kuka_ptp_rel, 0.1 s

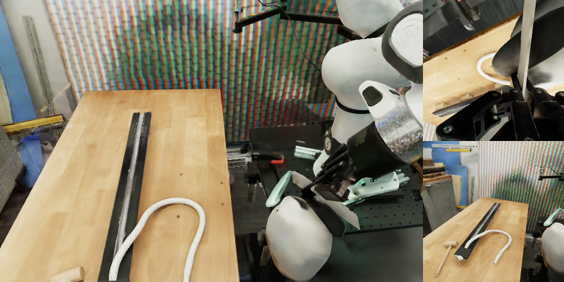R joints 102 -48 -28 -167 -53 104 136, 190 226 286, 47 -20 -86, 48 88 6, 4. Camera 383 576 707, -3 -76 -65, -100 4 0

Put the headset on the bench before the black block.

PTP_REL {A1 -5.21, A2 2.11, A3 0.78, A4 0.71, A5 -0.41, A6 2.13, A7 -0.90}
GRIP(0.3)
